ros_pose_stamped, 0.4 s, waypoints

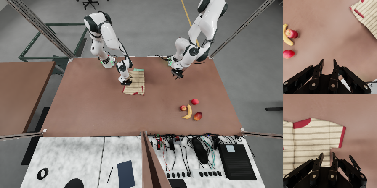R 356 -194 40, 0 -2 -100, -2 -100 2, 38. L 375 385 243, 0 1 -100, -70 -72 0, 39. Camera 877 -12 1040, -35 1 -94, 1 100 0
right_pose: {position: {x: 0.3557, y: -0.1944, z: 0.0405}, orientation: {x: 1.000, y: -0.008, z: -0.002, w: 0.009}}
right_gripper: {position: 0.0384}
left_pose: {position: {x: 0.3748, y: 0.3846, z: 0.2426}, orientation: {x: -0.926, y: 0.377, z: 0.003, w: 0.002}}
left_gripper: {position: 0.0385}

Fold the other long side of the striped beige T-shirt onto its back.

right_pose: {position: {x: 0.3541, y: -0.1971, z: 0.0127}, orientation: {x: 1.000, y: -0.006, z: 0.001, w: 0.005}}
right_gripper: {position: 0.0383}
left_pose: {position: {x: 0.3748, y: 0.3846, z: 0.2426}, orientation: {x: -0.926, y: 0.376, z: 0.003, w: 0.001}}
left_gripper: {position: 0.0381}
